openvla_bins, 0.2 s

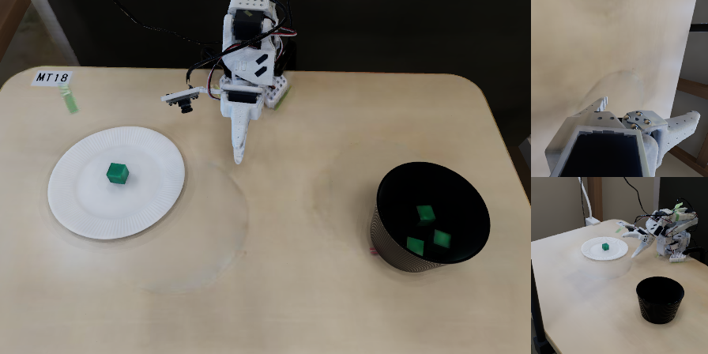R -34 -24 472, -9 96 25, 4 25 -97, 93. Camera 451, 4 -54 -84

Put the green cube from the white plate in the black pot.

109 125 125 146 129 147 144
